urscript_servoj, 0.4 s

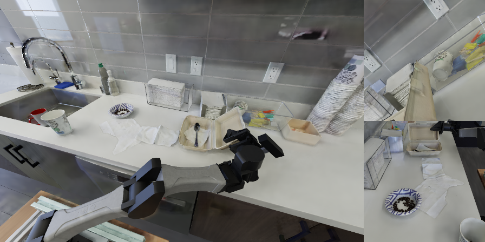R joints -58 162 143 30 -60 48, 485 -472 92, 99 4 9, 9 -78 -62, 74. Camera 22 -369 482, 76 22 -61, 30 -95 3
servoj([-1.0161, 2.8313, 2.4958, 0.5243, -1.0485, 0.8349])
rq_move(0)

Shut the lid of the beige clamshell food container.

servoj([-1.0283, 2.8299, 2.5198, 0.4791, -1.0997, 0.8763])
